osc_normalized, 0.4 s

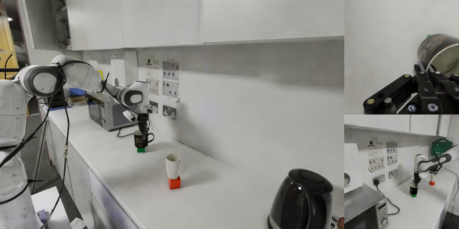R 622 57 114, 1 0 -100, 18 98 0, 5. Camera 87 -786 577, 64 70 -30, 74 -67 3

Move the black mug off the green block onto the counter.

[-0.001, 0.002, 0.162, 0.000, -0.003, 0.000, 0.99]
